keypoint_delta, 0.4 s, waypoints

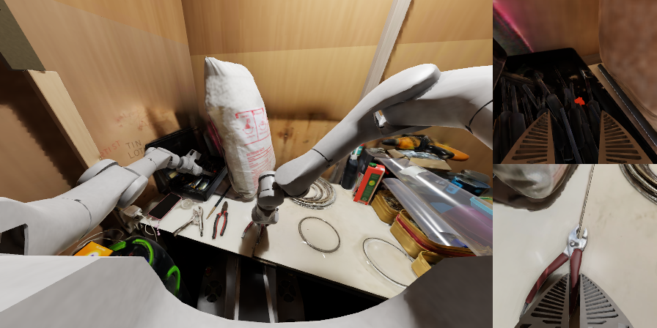R 78 566 417, 3 94 34, 100 0 -8, 15. L -245 519 774, 44 66 60, 81 0 -59, 82. Base. Camera 587, 0 50 87, 100 0 0

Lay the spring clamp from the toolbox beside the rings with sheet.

R505482498517501498487501501 L501499500466501524532501475 B500500500
